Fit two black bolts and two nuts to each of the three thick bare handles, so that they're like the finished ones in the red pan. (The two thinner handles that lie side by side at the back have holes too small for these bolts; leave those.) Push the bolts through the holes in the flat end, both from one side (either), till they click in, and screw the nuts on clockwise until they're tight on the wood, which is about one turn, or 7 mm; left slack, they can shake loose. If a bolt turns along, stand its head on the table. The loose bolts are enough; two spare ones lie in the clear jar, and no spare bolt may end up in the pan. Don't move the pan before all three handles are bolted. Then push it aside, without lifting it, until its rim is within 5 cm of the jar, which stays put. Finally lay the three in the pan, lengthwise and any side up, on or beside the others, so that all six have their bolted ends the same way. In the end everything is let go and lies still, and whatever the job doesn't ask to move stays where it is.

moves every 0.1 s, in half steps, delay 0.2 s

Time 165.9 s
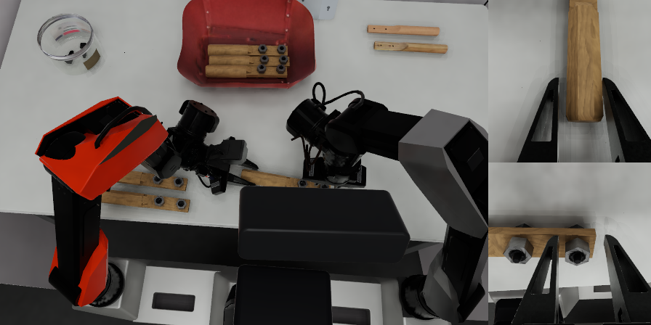C570 R546695310500600500600500506031 L509698317585550486483500401032

R498496503
R498496503
R498496503
R498496503
R499496502
hold
R495498496502536501500
R493498492502572501500
R495496494500544500495
R498498496500508500495
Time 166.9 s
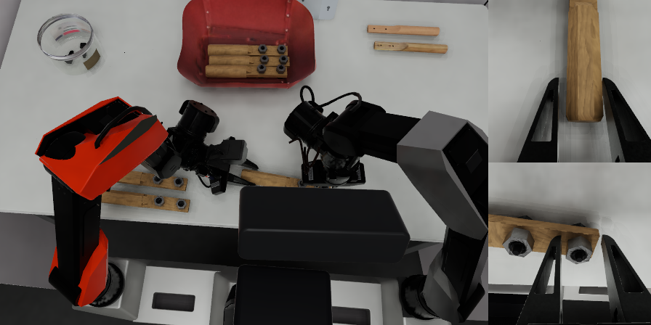C570 R545695309500600501599500484029 L509698317585550486483500401032

R498500499499500502494
R498500499499500502494
R498500499500500500494
R498500499500500500495
hold
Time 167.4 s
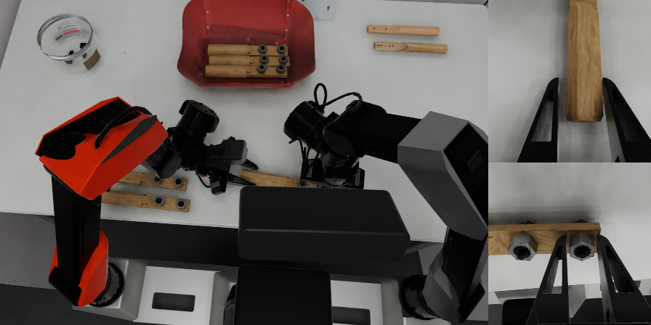C570 R545695309500600501598500481019 L509698317585550486483500401032

hold
hold
R500500500500550500507
R500500500500602500500
R502500501500614500500
R503500502500614500500
